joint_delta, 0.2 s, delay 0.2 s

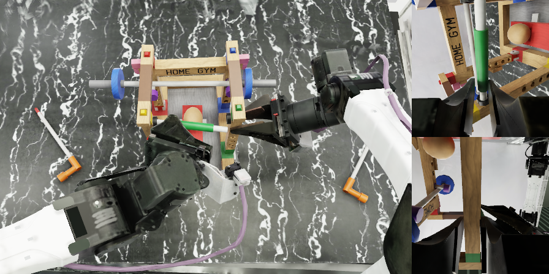R joints 10 105 74 -54 -60 96, 313 -87 187, -10 87 -49, -99 -11 1, 20. L joints -61 82 61 -16 -34 58, 285 25 225, 81 -32 -50, -52 3 -86, 14. Camera 61 -27 803, 34 0 -94, 4 -100 2

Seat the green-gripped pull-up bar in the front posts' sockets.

R491497484514490504487 L498516525464476478486
